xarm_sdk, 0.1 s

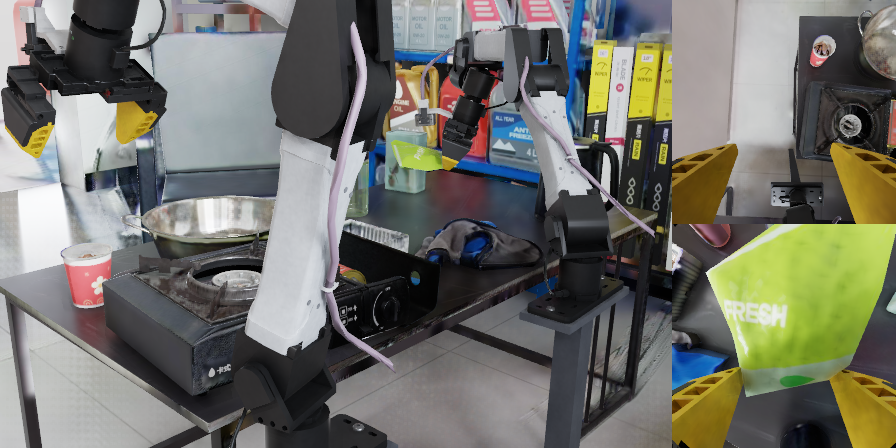R 407 -536 127, 26 21 -94, 54 -84 -3, 86. L 274 346 303, 48 1 -88, 1 -100 0, 94. Camera -439 720 436, 65 -70 -29, -73 -68 0
right.set_servo_cartesian([407.1, -535.6, 127.2, -178.0, -19.2, 32.4])
right.set_gripper_position(778)
left.set_servo_cartesian([274.2, 345.9, 302.7, -179.8, -28.6, 0.3])
left.set_gripper_position(850)

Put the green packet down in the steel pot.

right.set_servo_cartesian([388.4, -492.2, 155.4, -179.3, -20.8, 31.3])
right.set_gripper_position(407)
left.set_servo_cartesian([274.2, 345.8, 302.7, -179.8, -28.6, 0.3])
